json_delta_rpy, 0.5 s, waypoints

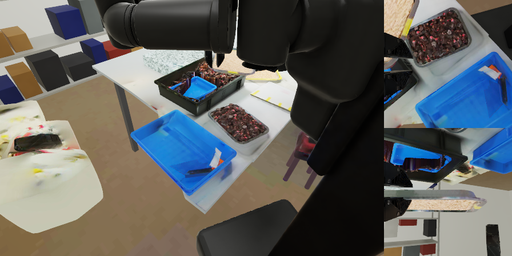R 425 -55 253, 48 85 -22, 13 18 97, 16. L 350 146 314, -2 -6 -100, 21 98 -6, 21. Camera -314 452 657, 70 -23 -67, -32 -95 0

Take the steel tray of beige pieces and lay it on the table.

{"right": {"position": {"x": 149.2, "y": -265.8, "z": -78.3}, "rotation": {"roll": 1.8, "pitch": 2.1, "yaw": -46.8}, "grip": 0.00}, "left": {"position": {"x": 0.0, "y": 0.0, "z": -0.1}, "grip": 0.20}}
